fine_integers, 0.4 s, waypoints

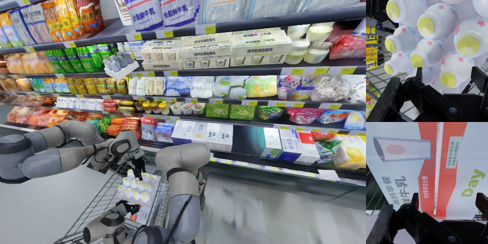R -239 -11 -571, 55 1 -84, -5 100 -2, 88. L -84 -38 -468, -50 -27 -82, 74 36 -57, 79. Camera -230 -561 442, 55 34 -76, 33 -93 -18
-23869,-1106,-57140,-638,25624,-28,8800,-8397,-3838,-46759,-14419,-23334,7486,7851

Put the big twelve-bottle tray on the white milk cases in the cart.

-20623,-597,-58507,23,25192,-38,8765,-11626,-3997,-48119,-13875,-22434,7896,7808
